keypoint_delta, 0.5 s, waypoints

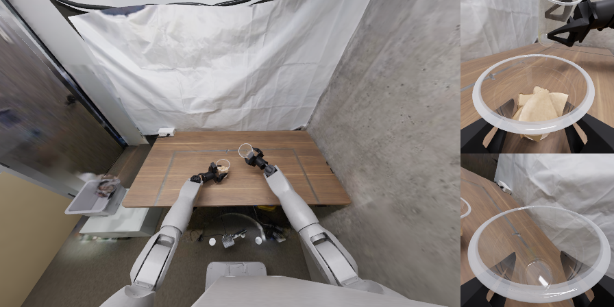R 130 667 592, -55 14 82, 61 -60 51, 76. L -47 772 517, 80 21 56, 57 0 -82, 76. Base. Camera 831, 0 75 66, 100 -1 0

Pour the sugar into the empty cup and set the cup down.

R571548495481464491513571499 L500500500497500504503500496 B500500500
